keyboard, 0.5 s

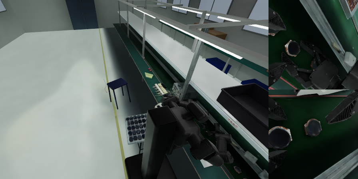R 889 1329 824, 1 77 64, 100 0 -1, 70. L 835 1257 865, 61 71 -36, -50 0 -86, 74. Camera 1350, 0 63 78, 100 0 0

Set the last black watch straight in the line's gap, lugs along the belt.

R> d28 r50 s69 z8
